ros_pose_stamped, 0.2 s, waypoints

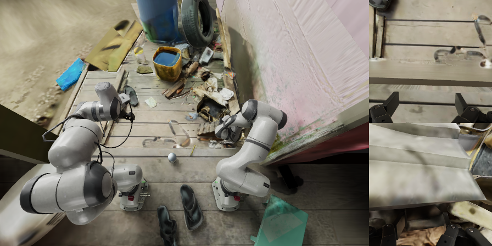R 508 -391 -155, 35 7 -93, 93 -12 34, 62. L 359 356 239, 0 1 -100, 1 -100 -1, 88. Camera -121 -25 1167, 45 0 -89, 0 -100 0
right_pose: {position: {x: 0.5076, y: -0.3906, z: -0.1551}, orientation: {x: 0.733, y: 0.656, z: 0.157, w: 0.094}}
right_gripper: {position: 0.0624}
left_pose: {position: {x: 0.3591, y: 0.3556, z: 0.2391}, orientation: {x: -1.000, y: -0.003, z: 0.001, w: 0.007}}
left_gripper: {position: 0.0879}

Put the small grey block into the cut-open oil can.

right_pose: {position: {x: 0.5043, y: -0.3944, z: -0.1479}, orientation: {x: 0.733, y: 0.656, z: 0.156, w: 0.094}}
right_gripper: {position: 0.0330}
left_pose: {position: {x: 0.3591, y: 0.3557, z: 0.2391}, orientation: {x: -1.000, y: -0.003, z: 0.001, w: 0.007}}
left_gripper: {position: 0.0882}
